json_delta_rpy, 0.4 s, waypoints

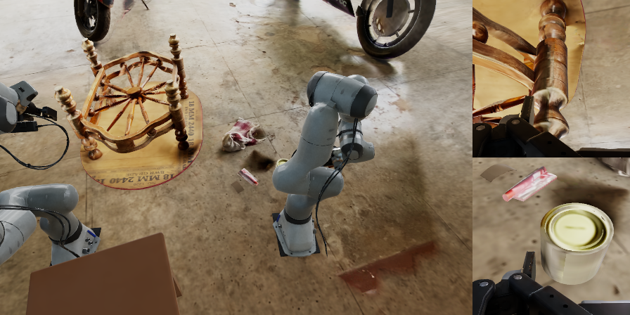R 280 -552 92, 27 84 -47, 96 -28 4, 88. L 353 538 404, 51 0 -86, 0 100 0, 88. Camera -590 -155 1175, 65 -6 -75, -9 -100 0

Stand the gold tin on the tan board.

{"right": {"position": {"x": -2.1, "y": -6.5, "z": -9.9}, "rotation": {"roll": 1.3, "pitch": 1.9, "yaw": -3.5}}}
